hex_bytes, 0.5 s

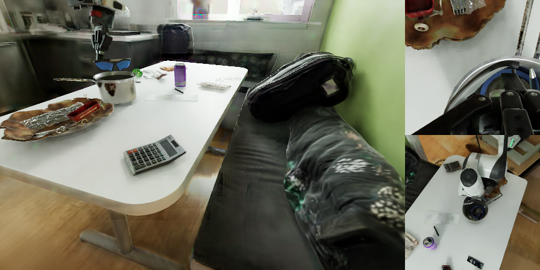R -393 133 801, -16 94 -31, -75 9 65, 2. Camera 321, 2 50 87, 100 -3 0

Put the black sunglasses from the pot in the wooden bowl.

9D07538C27EE813721FF0
